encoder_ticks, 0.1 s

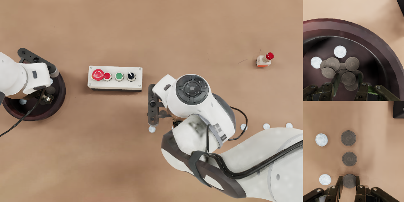R joints 37 19 1 -137 0 155 -52, 388 -210 18, 0 0 -100, 100 3 0, 27. L joints -15 20 -18 -133 14 150 -16, 439 236 38, 0 0 -100, -48 -88 0, 38. Camera 267 -113 892, 18 -2 -98, 2 -100 2
2471,2266,2064,494,2052,3809,1452,27,1873,2278,1838,540,2213,3755,1871,38

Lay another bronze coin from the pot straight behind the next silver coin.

2471,2266,2064,494,2052,3809,1452,0,1873,2275,1837,538,2212,3750,1871,38
